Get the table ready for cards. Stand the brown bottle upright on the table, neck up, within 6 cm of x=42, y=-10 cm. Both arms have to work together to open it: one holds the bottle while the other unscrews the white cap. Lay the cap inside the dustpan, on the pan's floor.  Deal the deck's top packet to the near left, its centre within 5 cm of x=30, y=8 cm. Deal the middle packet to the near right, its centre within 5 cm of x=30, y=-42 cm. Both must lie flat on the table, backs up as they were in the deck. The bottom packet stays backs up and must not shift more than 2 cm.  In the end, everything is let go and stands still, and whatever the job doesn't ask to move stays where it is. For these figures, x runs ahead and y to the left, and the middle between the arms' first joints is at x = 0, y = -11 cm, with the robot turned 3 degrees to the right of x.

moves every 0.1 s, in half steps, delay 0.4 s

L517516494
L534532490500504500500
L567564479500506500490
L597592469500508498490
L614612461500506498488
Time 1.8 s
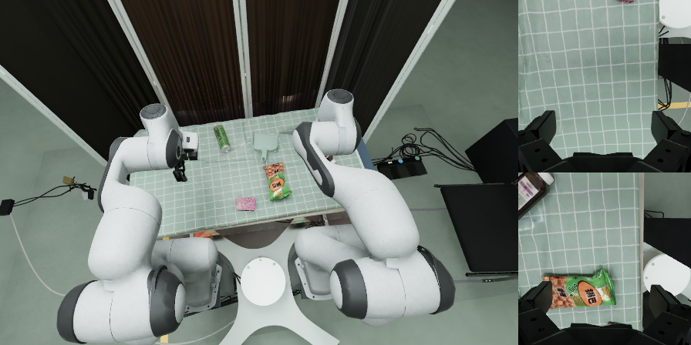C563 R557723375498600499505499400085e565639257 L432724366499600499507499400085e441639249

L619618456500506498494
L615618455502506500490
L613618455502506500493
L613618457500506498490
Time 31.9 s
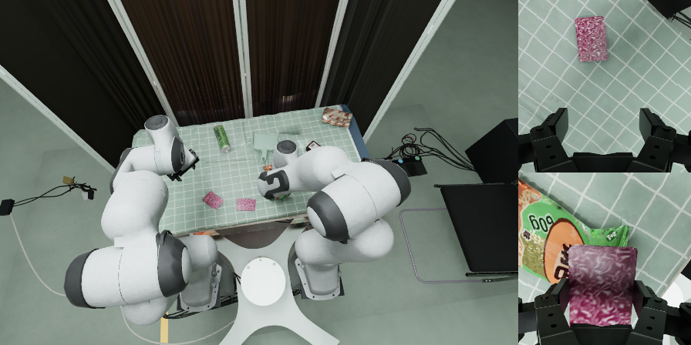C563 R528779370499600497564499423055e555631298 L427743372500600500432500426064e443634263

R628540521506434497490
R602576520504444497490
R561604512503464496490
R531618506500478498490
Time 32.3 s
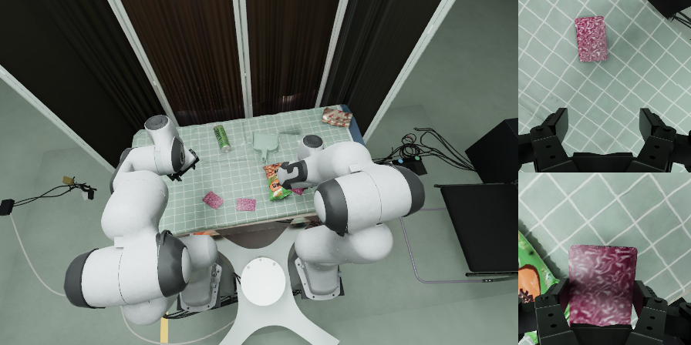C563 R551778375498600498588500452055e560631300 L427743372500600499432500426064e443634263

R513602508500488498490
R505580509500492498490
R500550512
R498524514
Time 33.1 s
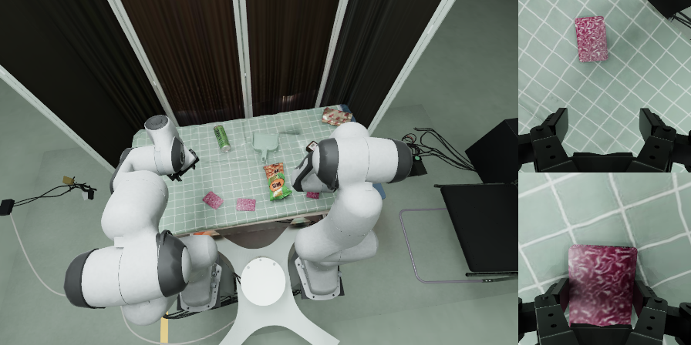C563 R568797377500600498597500478055e563637325 L427743372500600499432500426064e443634263

R497502504
hold
hold
hold
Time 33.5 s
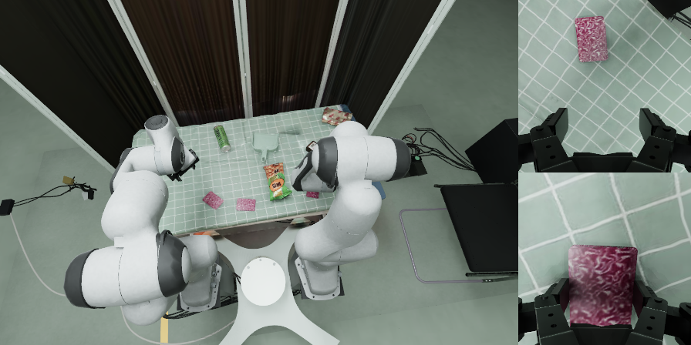C563 R567798378500600498598500478055e563638326 L427743372500600499432500426064e443634263

hold
hold
R502502498500500500519
R502502498500500500519
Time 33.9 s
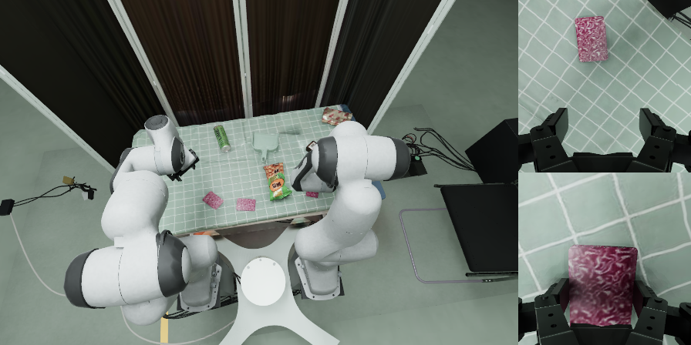C563 R567798379500600499598500479055e563638326 L427743372500600500432500426064e443634263

R502502498500500500519
R501502496500500500513
hold
R498496498
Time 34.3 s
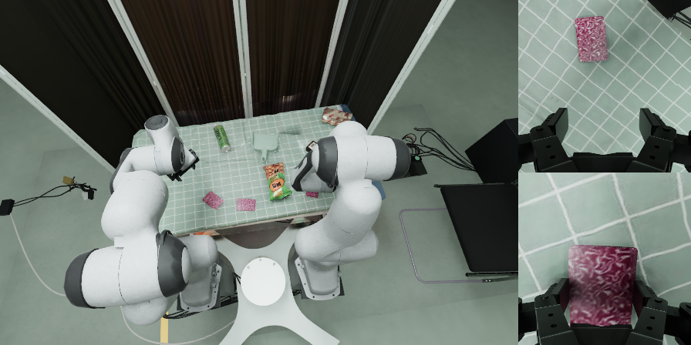C563 R567798379500600500598500479058e563638327 L427743372500600500432500426064e443634263

R498494498
R498494498
R498494498
R498494498
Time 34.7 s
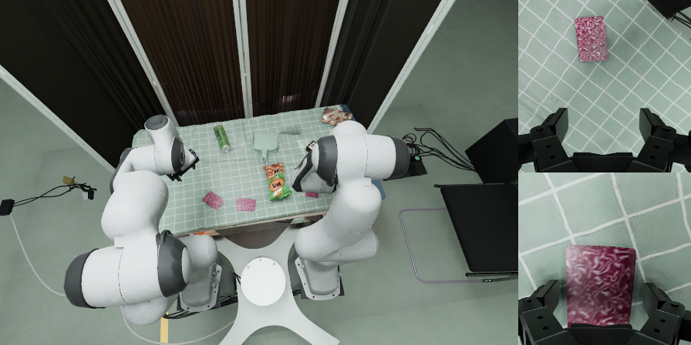C563 R567799378500600500598500479074e563638327 L427743372500600500432500426064e443634263

R498494498
R498494498
R498474498
R498456498
R502420502504490503500
R507390507510482503500
R525384528520464505500
R542388544527450508500
R560416563531440510507
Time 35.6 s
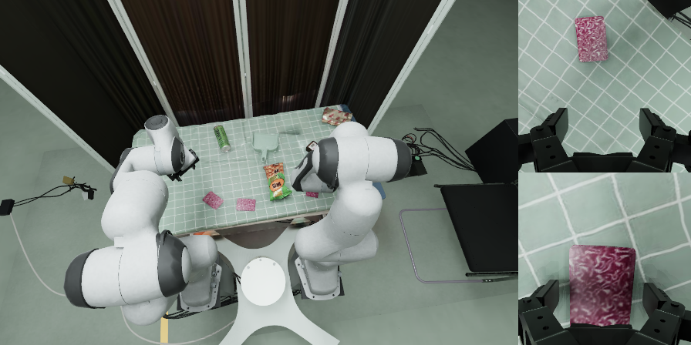C563 R567796379500600501598500479074e563637323 L427743372500600500432500426064e443634263

R564446577531436510507
R564470591531432510509
R566484610533428509500
R574488627537424509500e499520599
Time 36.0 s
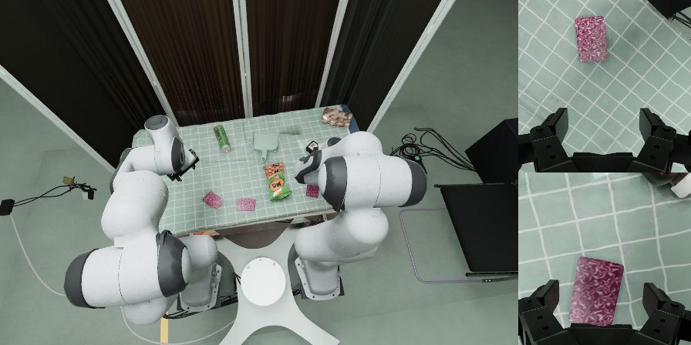C563 R571781385497599511600504497075e564632308 L427743372500600500432500426064e443634263

R584492642539418509500e498528619
R588502655543414510500e497538645
R592512668545412508500e502552664
R576532654540426505500e513556661
